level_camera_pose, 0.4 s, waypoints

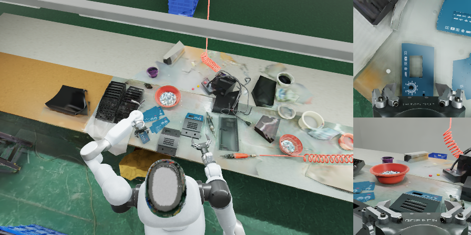R 155 1253 513, -21 27 94, 97 -2 23, 102. L -282 1395 572, -1 100 -1, 89 1 46, 77. Camera 1408, 0 88 47, 100 1 0
R539813378479527594597498523102 L430849393499600499589501546077

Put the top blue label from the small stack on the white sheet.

L430848393498600499589502546077
